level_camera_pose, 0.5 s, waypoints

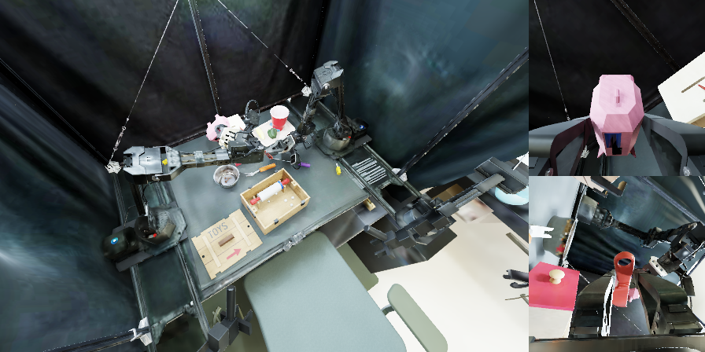R 6 695 550, -77 -15 -61, 40 -87 -28, 22. L -165 562 558, -65 21 73, 61 72 33, 50. Camera 837, 0 85 52, 100 0 0
R502674388423485439540413472022 L459641390435521573561572533050

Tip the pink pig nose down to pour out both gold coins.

R502674388422485439539413472000 L457636397426511566567513573007
